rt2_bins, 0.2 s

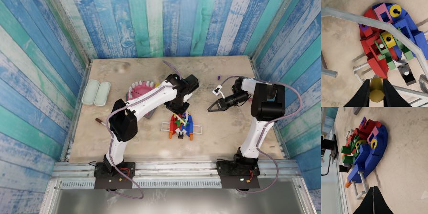R 295 -196 76, -16 85 -50, 49 -37 -79, 0. L 249 -7 143, 7 -4 -100, -59 -81 -1, 16. Camera -176 59 924, 50 1 -86, -1 -100 -2

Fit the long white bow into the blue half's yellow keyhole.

0 128 128 128 128 128 128 255 140 110 122 121 121 123 255
